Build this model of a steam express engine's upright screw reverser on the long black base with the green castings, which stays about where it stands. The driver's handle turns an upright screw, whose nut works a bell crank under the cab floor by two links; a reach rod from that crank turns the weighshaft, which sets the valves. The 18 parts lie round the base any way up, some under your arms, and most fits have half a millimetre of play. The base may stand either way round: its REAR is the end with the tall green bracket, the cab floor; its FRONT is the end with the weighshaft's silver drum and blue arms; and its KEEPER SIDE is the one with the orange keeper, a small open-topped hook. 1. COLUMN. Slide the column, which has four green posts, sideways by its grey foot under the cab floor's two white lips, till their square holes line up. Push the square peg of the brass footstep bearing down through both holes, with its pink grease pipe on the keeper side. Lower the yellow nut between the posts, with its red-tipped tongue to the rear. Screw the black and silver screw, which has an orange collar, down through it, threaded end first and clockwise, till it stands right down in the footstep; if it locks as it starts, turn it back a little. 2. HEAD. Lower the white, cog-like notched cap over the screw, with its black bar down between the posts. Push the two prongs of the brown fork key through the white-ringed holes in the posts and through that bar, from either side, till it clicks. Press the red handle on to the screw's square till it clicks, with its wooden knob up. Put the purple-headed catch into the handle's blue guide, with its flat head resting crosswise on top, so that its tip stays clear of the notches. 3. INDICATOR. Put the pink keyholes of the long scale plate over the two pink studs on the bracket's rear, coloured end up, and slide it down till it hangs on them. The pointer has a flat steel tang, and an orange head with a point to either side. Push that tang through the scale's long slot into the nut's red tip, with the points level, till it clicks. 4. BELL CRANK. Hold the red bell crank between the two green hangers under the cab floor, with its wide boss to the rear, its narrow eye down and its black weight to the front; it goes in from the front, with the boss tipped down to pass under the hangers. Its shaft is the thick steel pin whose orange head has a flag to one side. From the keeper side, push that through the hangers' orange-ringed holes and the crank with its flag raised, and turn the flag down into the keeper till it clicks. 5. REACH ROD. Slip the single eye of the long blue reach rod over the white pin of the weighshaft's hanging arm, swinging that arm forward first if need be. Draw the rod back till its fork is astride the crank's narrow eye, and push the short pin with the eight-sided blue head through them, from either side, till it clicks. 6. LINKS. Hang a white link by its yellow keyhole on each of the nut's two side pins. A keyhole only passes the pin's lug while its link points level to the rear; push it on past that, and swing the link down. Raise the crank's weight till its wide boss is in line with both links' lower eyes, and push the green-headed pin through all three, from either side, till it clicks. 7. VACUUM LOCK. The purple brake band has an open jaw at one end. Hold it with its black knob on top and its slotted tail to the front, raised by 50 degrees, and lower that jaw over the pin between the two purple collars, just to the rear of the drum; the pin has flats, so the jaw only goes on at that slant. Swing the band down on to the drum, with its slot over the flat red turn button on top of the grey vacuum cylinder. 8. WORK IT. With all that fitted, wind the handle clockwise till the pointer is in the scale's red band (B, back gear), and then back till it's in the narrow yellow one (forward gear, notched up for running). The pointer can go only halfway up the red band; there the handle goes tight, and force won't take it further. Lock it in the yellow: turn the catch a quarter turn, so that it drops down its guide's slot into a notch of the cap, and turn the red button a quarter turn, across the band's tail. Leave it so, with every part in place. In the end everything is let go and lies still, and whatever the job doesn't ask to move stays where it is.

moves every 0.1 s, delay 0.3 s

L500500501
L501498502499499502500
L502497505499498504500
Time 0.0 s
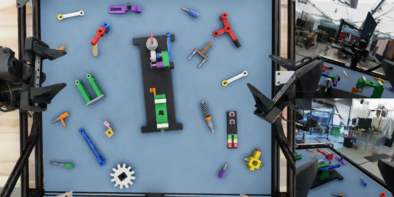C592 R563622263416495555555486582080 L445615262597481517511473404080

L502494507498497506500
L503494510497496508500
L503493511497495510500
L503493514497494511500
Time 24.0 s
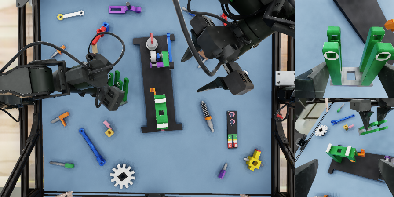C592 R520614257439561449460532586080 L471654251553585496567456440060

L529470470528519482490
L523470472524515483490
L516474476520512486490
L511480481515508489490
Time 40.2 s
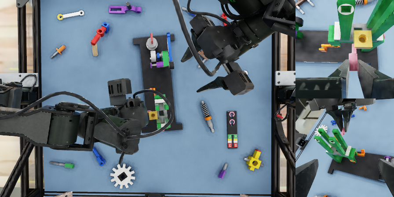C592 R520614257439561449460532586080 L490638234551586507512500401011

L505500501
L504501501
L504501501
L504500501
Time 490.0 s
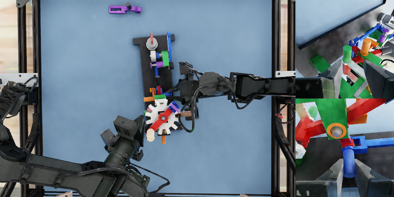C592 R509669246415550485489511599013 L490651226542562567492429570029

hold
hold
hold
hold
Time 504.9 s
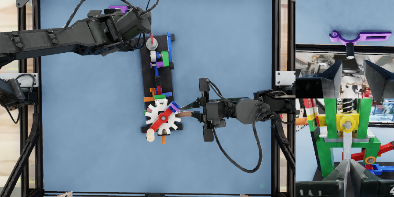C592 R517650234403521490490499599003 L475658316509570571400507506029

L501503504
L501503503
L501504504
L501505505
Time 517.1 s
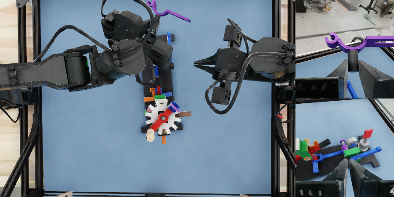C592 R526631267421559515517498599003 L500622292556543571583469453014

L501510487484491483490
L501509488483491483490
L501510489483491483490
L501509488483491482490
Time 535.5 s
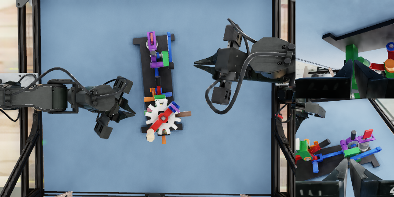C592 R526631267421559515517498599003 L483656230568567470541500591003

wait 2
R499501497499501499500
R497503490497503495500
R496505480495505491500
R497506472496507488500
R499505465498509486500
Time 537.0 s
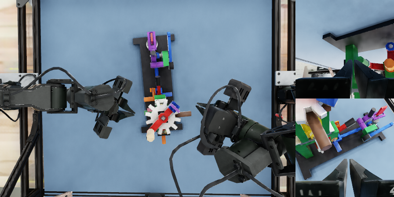C592 R528631240445576535536484592003 L483656231568567470541500591003

hold
hold
hold
hold
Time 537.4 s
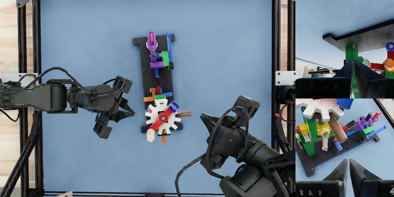C592 R530627233445571544538475589003 L483656231568567470541500591003

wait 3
R499498495502500500500
R498492481508499502500
R498485462516497504500
R499479446520494508500
R502475437521491511500
R504477440518490513500
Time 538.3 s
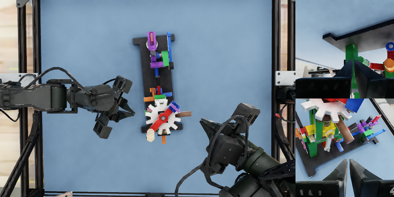C592 R530625228443567548537469587003 L483656231568567470541500591003

R505484459512492510500
R502493483505496504500
R500498496
hold
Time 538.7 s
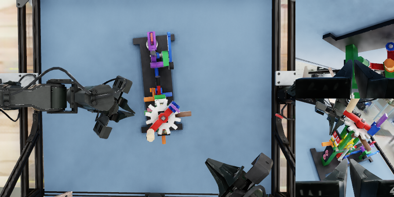C592 R531616205428543555534453582003 L483656231568567470541500591003

hold
hold
hold
hold
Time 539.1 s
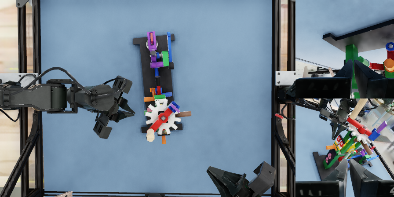C592 R531615203426540554533451581003 L483656230568567470541500591003

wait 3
L500500499501501500500
L501498500504503499500
L501497500508506498500
L500496500512509496500
L500495500515512496500
L500494500518514496500
L500493500520516496500
L499493499521518496500
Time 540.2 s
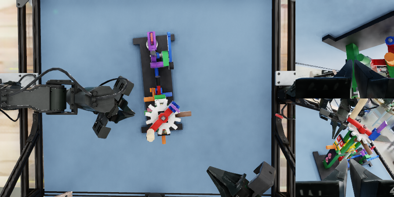C592 R531615203426540554533451581003 L483655230567568472549488586003

L499491499521518496500
L498492500521518496500
L497492501520518496500
L497493500518517497500
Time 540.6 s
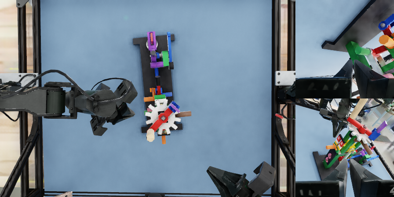C592 R531615203426540554533451581003 L483652230564572475566464566003

L497494500516515498500
L498494500513513498500
L499495500510510498500
L499497500506506499500
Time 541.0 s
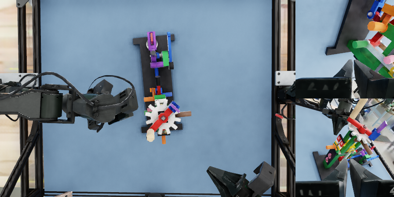C592 R531615203426540554533451581003 L482648230562576479577448537003

L500499500503502500500
hold
hold
hold
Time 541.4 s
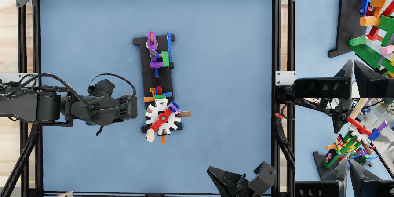C592 R531615203426540554533451581003 L481647230561577481579443521003

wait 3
L500500500500501499500
L501497500502503498500
L503494500505505498500
L504491498507508497500
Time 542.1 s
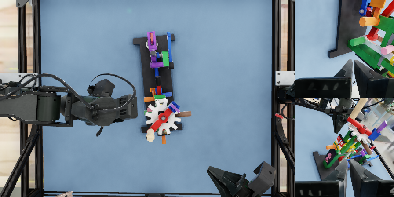C592 R531615203426540554533451581003 L481647230561577481579443521003

L505489498509510496500
L506487498512512494500
L507484498514514493500
L508482497515516493500
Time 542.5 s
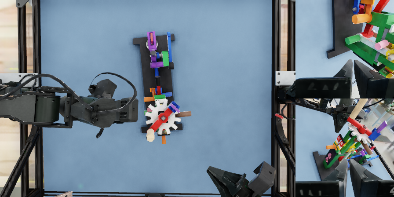C592 R531615203426540554533451581003 L482644230562577482579439511003

L508480497517517493500
L508479497519518492500
L508479497520518492500
L508476496520519492500
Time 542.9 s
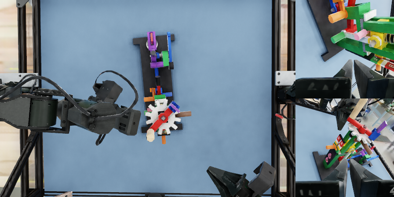C592 R531615203426540554533451581003 L485639229564575483574434487003

L507475496521519492500
L506475496521519492500
L506475497522519492500
L506475497522519492500
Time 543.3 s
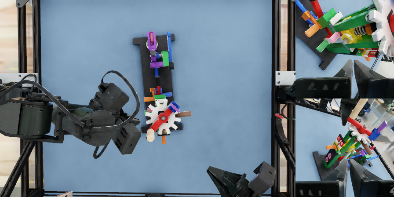C592 R531615203426540554533451581003 L489628228568572486557436448003

L505476497522518492500
L503476497521517493500
L502476497520516493500
L502477498520515493500
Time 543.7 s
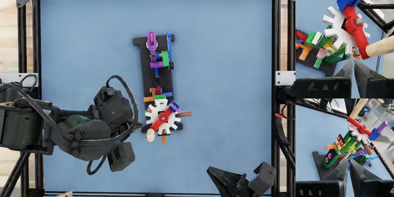C592 R531615203426540554533451581003 L491618226572568489532452418003

L502480498518513494500
L501482497517512495500
L501483498515511495500
L501485498512509496500
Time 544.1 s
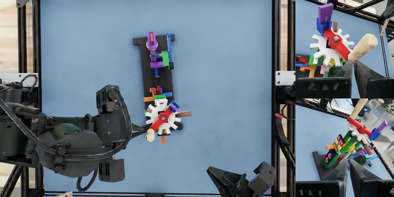C592 R531615203426540554533451581003 L492609225576565491509475403003

L500489499510507497500
L500493499507505498500
L500496499505503499500
L500498499
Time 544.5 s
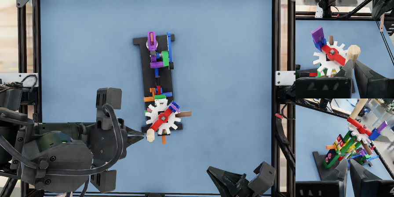C592 R531615203426540554533451581003 L493603224578562492494494400003

hold
hold
hold
hold
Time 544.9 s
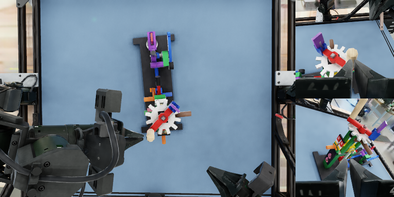C592 R531615203426540554533451581003 L493601224578562493490500400003

L501502500500500500530
L503503500500500500530
L504503500500500500520
L504503499
L504502499
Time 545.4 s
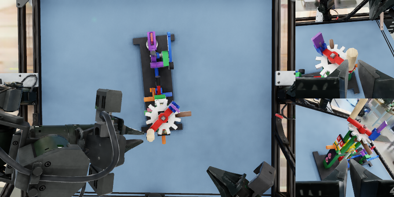C592 R531615203426540554533451581003 L493602224578562493490500400021

L504503500
L504503500
L503503500
L503502499
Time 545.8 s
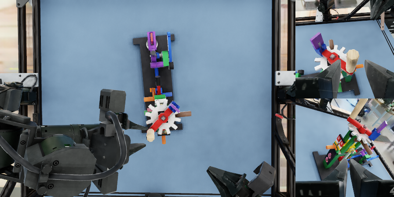C592 R531615203426540554533451581003 L494603224578562493491500400032

L504503499
L505503499
L504502499
L504502499
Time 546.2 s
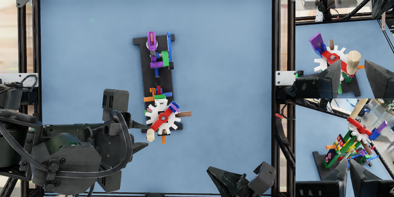C592 R531615203426540554533451581003 L496604224578562493491500400032

L504502499
L504503499
L504502500
L504502499
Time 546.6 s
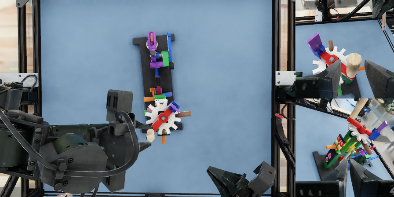C592 R531615203426540554533451581003 L497605223578562493491500400032

L504502499
L502501499
hold
hold
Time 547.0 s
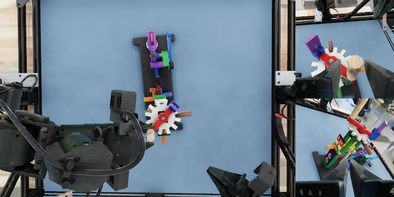C592 R531615203426540554533451581003 L499607223578562493491500400032

hold
L500500500501501500468
L500501500501501500468
L500500500500500500480
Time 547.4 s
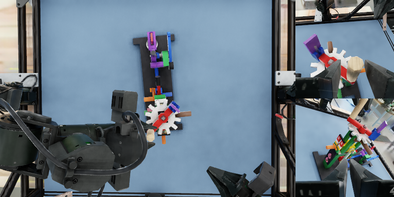C592 R531615203426540554533451581003 L499607223578562493491500400032

L500500500500500500483
L500499500500500500484
L500501500500500500484
L496500504
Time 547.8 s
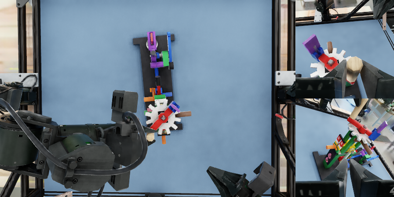C592 R531615203426540554533451581003 L499607223578562493490501400017

L492500509
L493501509
L494501510
L494500512
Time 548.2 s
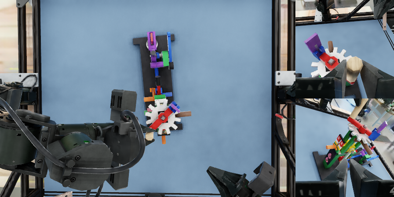C592 R531615203426540554533451581003 L498607224578562493491501400017

L496500510
L498500511
L499500512
L499500511
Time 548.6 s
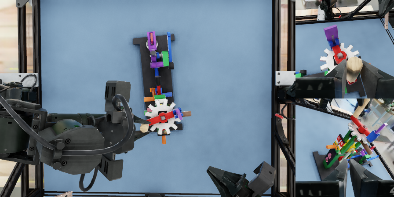C592 R531615203426540554533451581003 L496607229578562493491500400017

L501500511
L502501513
L502500511
L505501510
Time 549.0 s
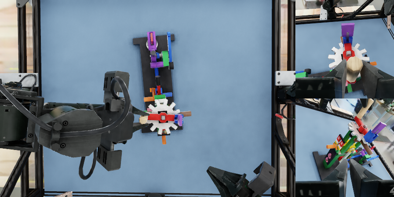C592 R531615203426540554533451581003 L495607233578562493491500400017

L507500511
L506500510
L508500508
L510500509
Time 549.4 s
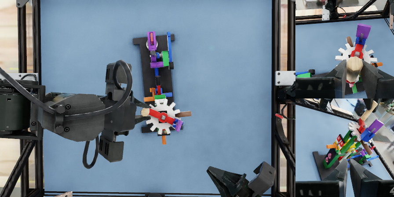C592 R531615203426540554533451581003 L497607237578562493491500400017

L509500508
L510500506
L513500505
L511500504
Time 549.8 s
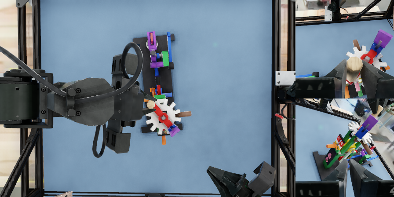C592 R531615203426540554533451581003 L500607241578562493491500400017

L511499503
L513500502
L511499501
L511500499
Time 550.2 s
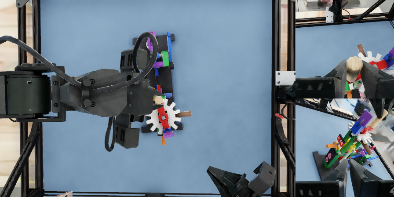C592 R531615203426540554533451581003 L504607243578562493491500400017

L513500498
L511500498
L511500496
L512499494
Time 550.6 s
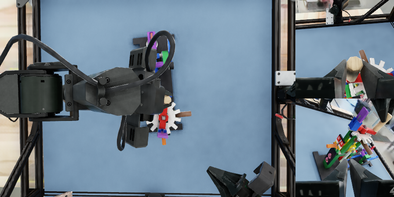C592 R531615203426540554533451581003 L509607243578562493491500400017

L510499494
L509500493
L509500491
L508499491
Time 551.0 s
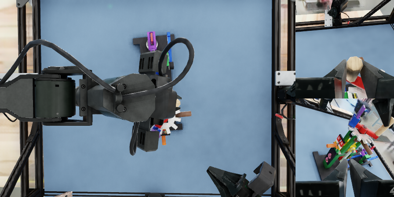C592 R531615203426540554533451581003 L513607242578562492490500400017

L506499490
L506500488
L505501490
L503499489
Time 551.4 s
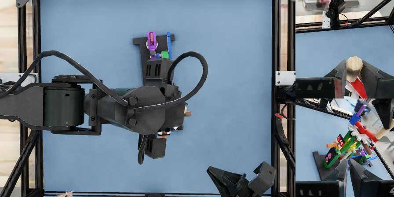C592 R531615203426540554533451581003 L516607238578562492490500400017

L502500488
L502501489
L500500489
L498500487
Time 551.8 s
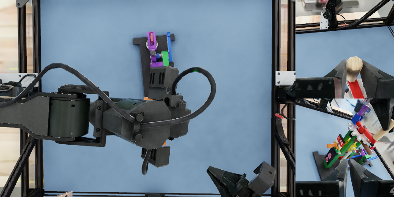C592 R531615203426540554533451581003 L518607235578562493490500400017

L498501489
L496500489
L494501489
L495501490
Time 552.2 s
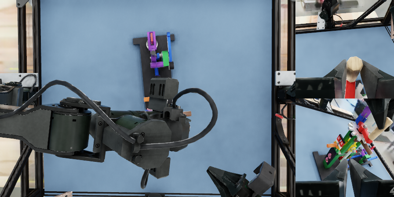C592 R531615203426540554533451581003 L518607229578562493490501400017

L493501491
L491501491
L492501492
L491501495
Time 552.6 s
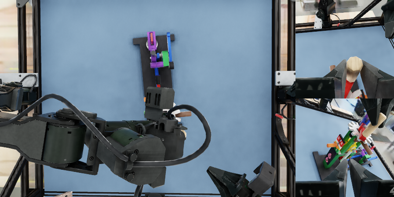C592 R531615203426540554533451581003 L516607225578562493490501400017

L488501494
L490501494
L489500497
L487501497
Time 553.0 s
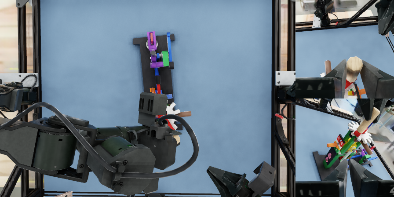C592 R531615203426540554533451581003 L512607222578562493490501400017

L489501498
L489501500
L487500502
L489501502
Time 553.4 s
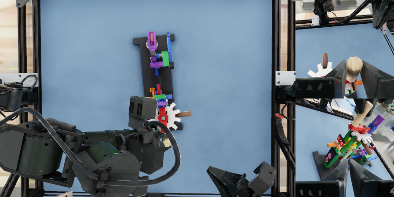C592 R531615203426540554533451581003 L508607220578562493490501401017

L490501504
L488501506
L490501505
L491501507
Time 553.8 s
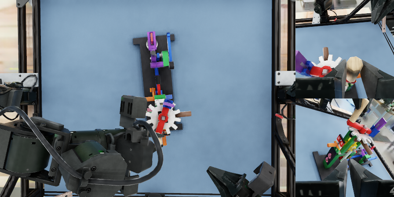C592 R531615203426540554533451581003 L503607221578562493490501400017

L491501508
L492500508
L494500509
L494501511
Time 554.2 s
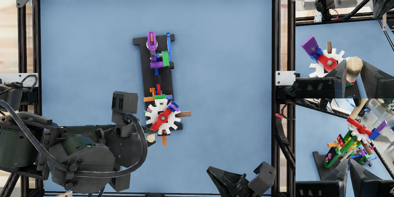C592 R531615203426540554533451581003 L499607223578562493491501400017

L495501510
L496500511
L497500513
L498500511
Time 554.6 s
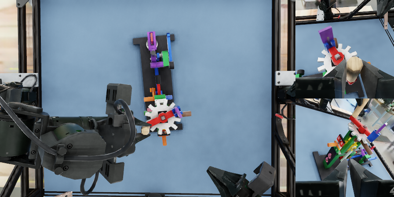C592 R531615203426540554533451581003 L496607227578562493491500400017

L500501511
L501500513
L501500512
L503500511
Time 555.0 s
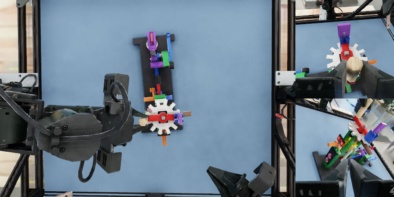C592 R531615203426540554533451581003 L495607232578562493491500400017

L506500511
L505500511
L507499509
L509499510
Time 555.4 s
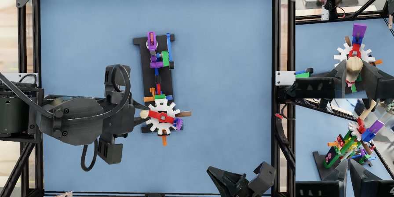C592 R531615203426540554533451581003 L496607236578562493491500400017

L508500509
L509499507
L512500506
L510500506
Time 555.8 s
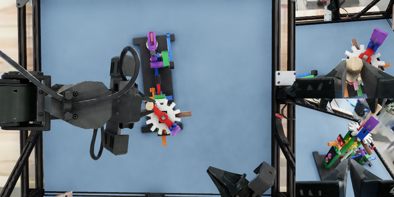C592 R531615203426540554533451581003 L499607240578562493491500400017

L511500504
L513500503
L511499502
L511500500
